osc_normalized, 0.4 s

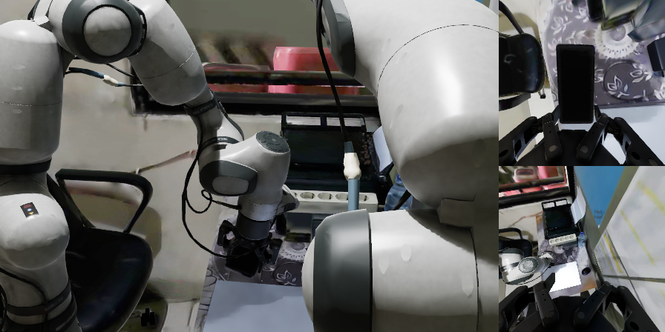R 294 -245 556, 46 -2 -89, -1 -100 1, 89. L 374 53 55, 12 21 -97, 5 -98 -21, 75. Camera -582 -302 828, 84 30 -45, 34 -94 0

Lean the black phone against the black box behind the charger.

[0.000, 0.000, 0.000, 0.000, 0.000, 0.000, -1.00, 0.006, -0.158, 0.062, 0.293, -0.144, -0.323, 0.21]
